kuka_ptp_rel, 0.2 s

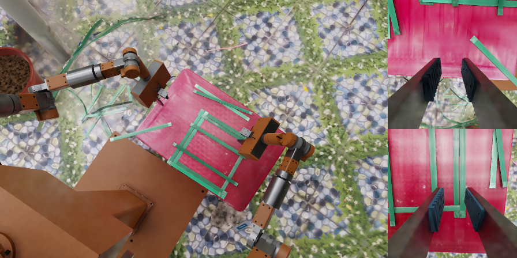R joints 135 -73 -109 -55 45 94 -82, 520 -272 83, 1 34 -94, 100 -1 0, 28. L joints -116 -92 135 -78 -33 84 45, 482 90 79, -4 -36 -93, -100 -1 4, 27. Camera 241 -193 1164, 18 10 -98, 53 -85 2

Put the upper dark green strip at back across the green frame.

L: PTP_REL {A1 2.50, A2 10.03, A3 -6.59, A4 -9.24, A5 -4.78, A6 4.32, A7 5.42}
L: GRIP(27.5)
